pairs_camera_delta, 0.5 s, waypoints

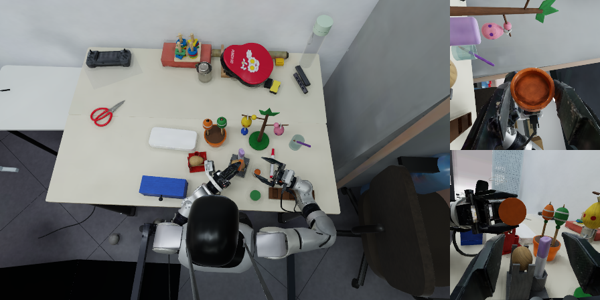R 128 61 881, -90 -44 -5, 42 -89 16, 61. L 49 55 870, 76 -65 -3, -20 -19 -96, 41. Camera 1004, 0 -35 -94

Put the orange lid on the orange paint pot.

R: position x=-24 y=+9 z=-7 rotation rx=+3.7 ry=-4.1 rz=-3.1 grip=-1 | L: position x=+4 y=+2 z=-2 rotation rx=+0.1 ry=+0.7 rz=+0.5 grip=-41
